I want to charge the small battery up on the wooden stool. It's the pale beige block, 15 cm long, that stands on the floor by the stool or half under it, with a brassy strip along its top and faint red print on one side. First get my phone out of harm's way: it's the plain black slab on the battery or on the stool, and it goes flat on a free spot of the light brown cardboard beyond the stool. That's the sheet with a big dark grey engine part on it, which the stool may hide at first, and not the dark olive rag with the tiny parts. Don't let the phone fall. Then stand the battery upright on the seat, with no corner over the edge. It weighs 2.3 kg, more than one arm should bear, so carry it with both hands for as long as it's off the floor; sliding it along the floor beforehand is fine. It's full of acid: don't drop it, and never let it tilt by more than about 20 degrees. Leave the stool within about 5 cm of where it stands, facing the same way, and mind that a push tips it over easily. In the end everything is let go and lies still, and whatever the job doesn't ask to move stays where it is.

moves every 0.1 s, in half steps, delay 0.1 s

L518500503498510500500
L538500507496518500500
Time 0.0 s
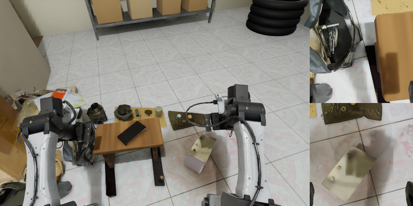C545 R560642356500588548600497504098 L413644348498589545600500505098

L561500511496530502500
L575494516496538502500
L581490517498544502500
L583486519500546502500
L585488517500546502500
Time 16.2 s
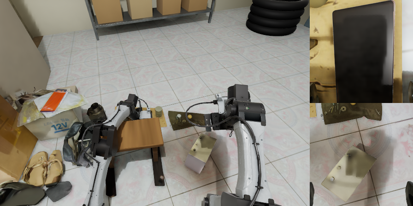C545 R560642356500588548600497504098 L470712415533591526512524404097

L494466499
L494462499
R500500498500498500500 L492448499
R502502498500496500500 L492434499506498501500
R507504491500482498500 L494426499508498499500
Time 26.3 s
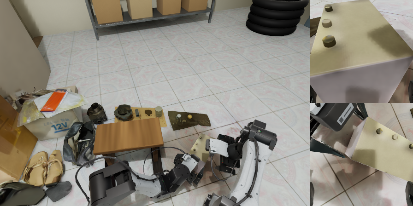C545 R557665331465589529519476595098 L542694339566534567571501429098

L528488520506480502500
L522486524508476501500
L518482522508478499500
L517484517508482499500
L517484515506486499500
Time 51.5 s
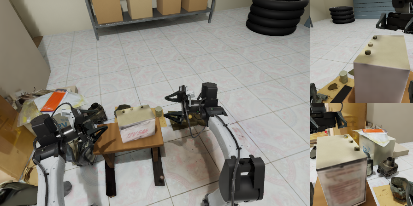C545 R504627371401505510510497600099 L439625354580505559559504419098

hold
hold
hold
hold
hold
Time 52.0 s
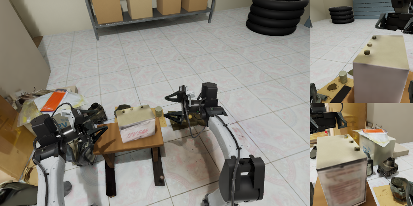C545 R504627371401505510509497600099 L439625354581505559559504419098

hold
hold
hold
hold
hold
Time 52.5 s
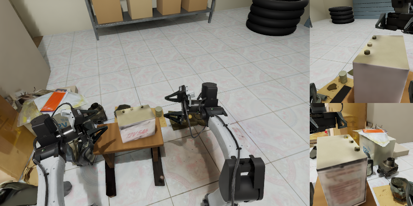C545 R504627371401505510509497600099 L439625354581505559559504419098

hold
hold
hold
hold
hold
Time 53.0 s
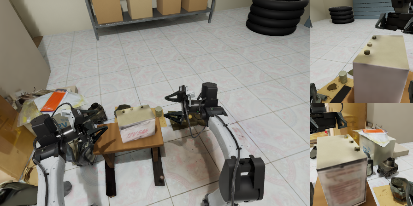C545 R504627371401505510509497600099 L439625354581505559559504419098

done
